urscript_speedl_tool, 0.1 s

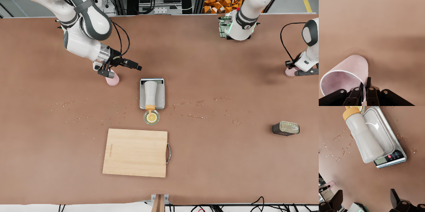R -134 870 499, 70 71 2, -63 61 49, 82. L 744 992 565, 11 97 20, -99 12 -2, 5. Camera 1063, -2 95 32, 100 2 0

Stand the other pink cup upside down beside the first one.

speedl(in_tool([-0.053, -0.176, 0.150, 0.87, -0.48, 0.00]), a=5) # right
rq_move(9) # right
speedl(in_tool([0.000, 0.000, 0.000, 0.00, 0.00, 0.00]), a=5) # left
rq_move(254) # left
